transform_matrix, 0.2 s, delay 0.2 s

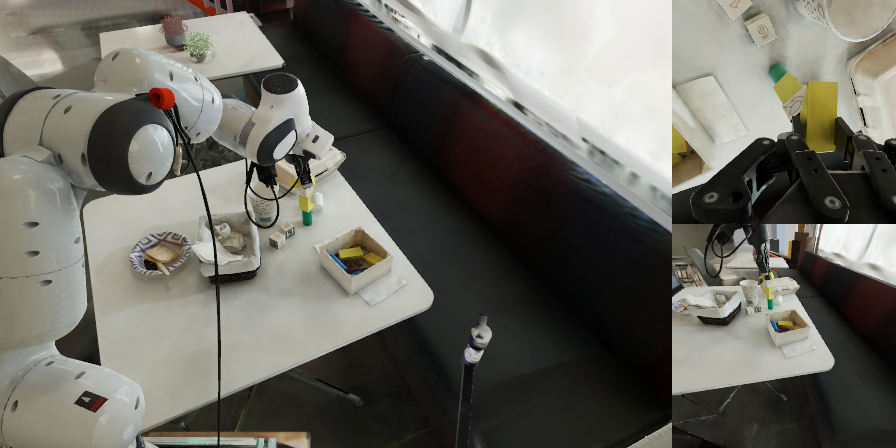R 667 -281 169, 32 -7 -95, 92 28 29, 33. Camera -242 -365 904, 71 0 -70, 1 -100 0
matrix: -0.242 0.917 0.318 0.667 0.958 0.278 -0.073 -0.281 -0.156 0.287 -0.945 0.169; gripper: 0.033

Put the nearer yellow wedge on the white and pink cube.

matrix: -0.249 0.915 0.318 0.666 0.956 0.284 -0.071 -0.280 -0.155 0.286 -0.945 0.170; gripper: 0.057
